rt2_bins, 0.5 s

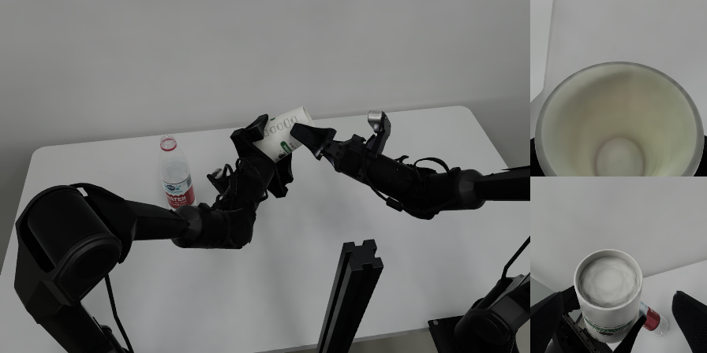R 308 -49 279, 69 72 0, 46 -44 -77, 99. L 326 13 263, 89 -46 -5, 30 47 83, 75. Camera -235 102 834, 64 -9 -77, -13 -99 0

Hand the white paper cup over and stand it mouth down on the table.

0 136 137 128 128 128 127 1 128 128 128 128 128 128 66
